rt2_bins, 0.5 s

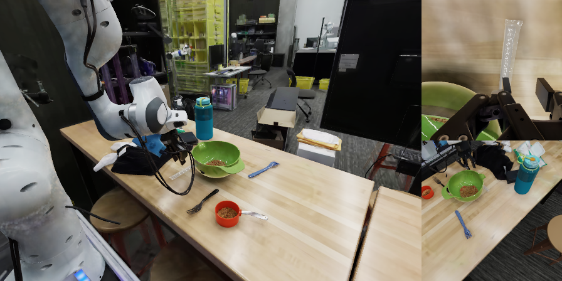R 438 61 57, 31 -2 -95, 6 100 0, 37. Camera -27 -459 497, 70 54 -46, 60 -80 -2

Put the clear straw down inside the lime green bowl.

0 132 125 111 127 125 127 149
